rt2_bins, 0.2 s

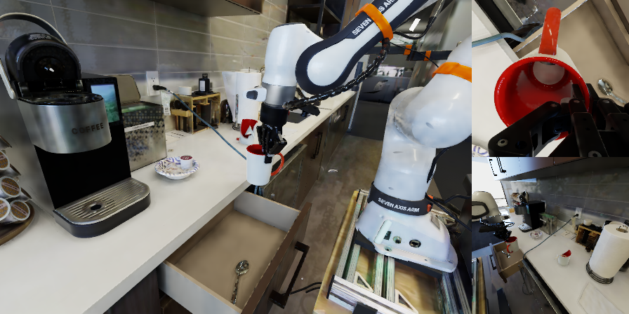R 326 86 320, 5 -5 -100, -83 56 -7, 10. Camera 72 659 590, 49 -77 -40, -83 -56 6

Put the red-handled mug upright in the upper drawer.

0 126 148 117 128 128 127 254
